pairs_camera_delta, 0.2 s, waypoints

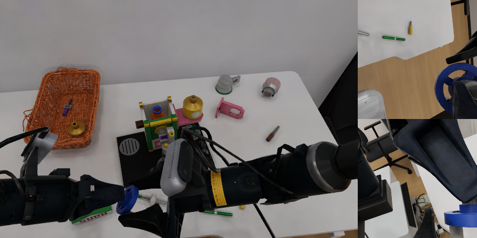R -74 133 414, -95 22 23, 6 -61 79, 60. L -106 122 409, 76 12 64, 63 -39 -67, 17. Camera 695, 0 -60 -80

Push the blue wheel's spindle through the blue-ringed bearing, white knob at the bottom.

R: position x=-5 y=-1 z=+5 rotation rx=+0.6 ry=+0.7 rz=+0.0 | L: position x=+0 y=+0 z=+0 grip=-17
